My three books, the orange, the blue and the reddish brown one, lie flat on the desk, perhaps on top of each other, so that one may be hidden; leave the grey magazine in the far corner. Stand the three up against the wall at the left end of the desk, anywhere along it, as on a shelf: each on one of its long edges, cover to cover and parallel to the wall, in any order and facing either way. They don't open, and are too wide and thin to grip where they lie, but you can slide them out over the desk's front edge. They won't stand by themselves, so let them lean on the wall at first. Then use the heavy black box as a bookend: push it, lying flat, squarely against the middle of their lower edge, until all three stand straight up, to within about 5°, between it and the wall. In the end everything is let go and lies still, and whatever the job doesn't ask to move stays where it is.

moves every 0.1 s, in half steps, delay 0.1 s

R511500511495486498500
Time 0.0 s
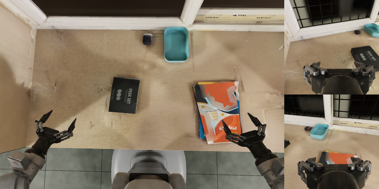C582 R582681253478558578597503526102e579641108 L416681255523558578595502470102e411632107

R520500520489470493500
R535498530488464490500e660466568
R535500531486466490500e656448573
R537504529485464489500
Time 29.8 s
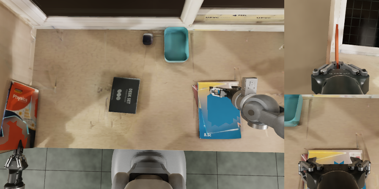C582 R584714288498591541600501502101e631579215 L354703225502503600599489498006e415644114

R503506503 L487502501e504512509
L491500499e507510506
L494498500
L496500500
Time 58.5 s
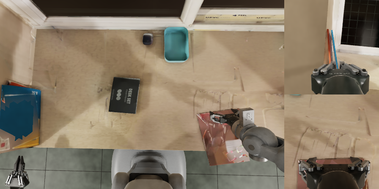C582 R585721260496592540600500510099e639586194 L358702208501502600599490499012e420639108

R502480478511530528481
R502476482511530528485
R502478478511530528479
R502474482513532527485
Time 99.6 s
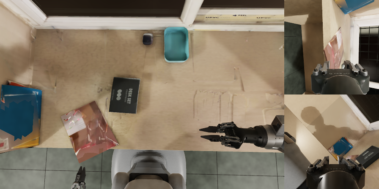C582 R543658237400500505504567574025e639607163 L424714193503534594501406534044e404603101

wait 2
L510518505513490501500
L519538510526482501500
L525554510530480501500
L519556506529480504500
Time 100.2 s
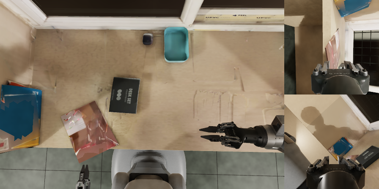C582 R543658237400500505504567574025e639607163 L426717195495521598499402521044e412615100

L514550520525484503493
L508540531518488502493
L499522526511494502495e509554529
L495510521505498502491e491530521
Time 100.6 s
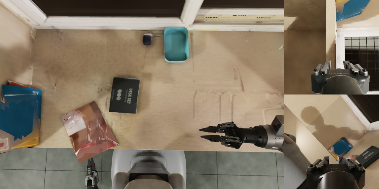C582 R543658237400500505504567574025e639607163 L429725200484504599499400504038e425635104

L496506523503502501491
L495502527504500500494
L496500523
L497500514
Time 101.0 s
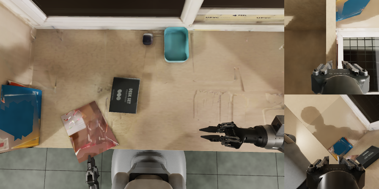C582 R543658237400500505504567574025e639607163 L428726205484501599499400501030e424639107

L496498512501500502491
L495498515501500502491e482506509
L496498517502500499493e480506510
L499498515
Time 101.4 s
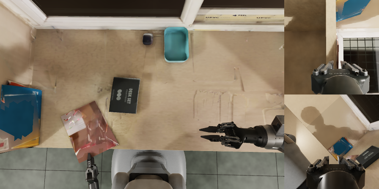C582 R543658237400500505504567574025e639607163 L427726207483501599500400501022e422640108

L501498515
L500498511
L498496507501500502480
L499498503501500502480
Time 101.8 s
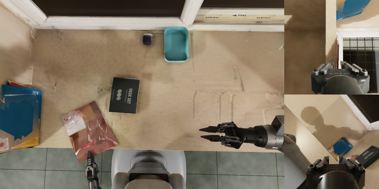C582 R543658237400500505504567574025e639607163 L427726209483500599499400500012e421641109

L499500503500500500489
hold
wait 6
L500482504
L499464509
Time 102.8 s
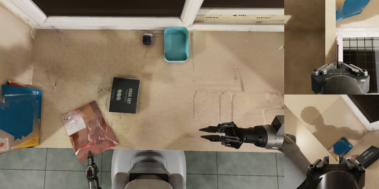C582 R543658237400500505504567574025e639607163 L427725210484501599499400501004e420639108

L492432514501502504497
L484410521500502506497
L455410528498508518497
L429418533497512527497
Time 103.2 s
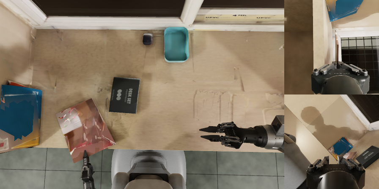C582 R543658237400500505504567574025e639607163 L423712213486503599505400504004e412629106

L421436530496512529497
L438450523496510523497
L445458519495510521497e465450503
L464470513499506513497e485470499
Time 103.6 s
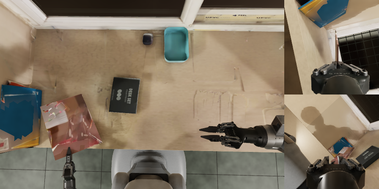C582 R543658237400500505504567574025e639607163 L409704218492505600522403507004e401618106

L462470512499506515497
L452468514497508520497
L439462519497510525497
L444462517495510526497
